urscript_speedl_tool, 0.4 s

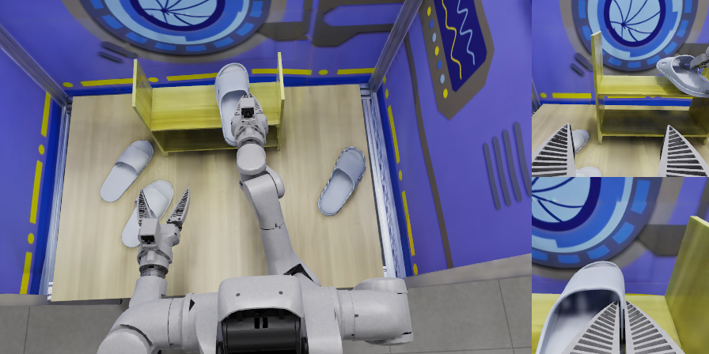R -63 1088 589, -7 50 86, 100 0 8, 3. L -290 1090 294, -4 38 92, 100 1 5, 119. Camera 1398, -1 95 30, 100 1 0

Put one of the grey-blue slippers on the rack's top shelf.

speedl(in_tool([0.005, 0.010, 0.013, -0.04, -0.01, 0.03]), a=5) # right
rq_move(255) # right
speedl(in_tool([0.000, 0.000, 0.000, 0.00, 0.00, 0.00]), a=5) # left
rq_move(3) # left
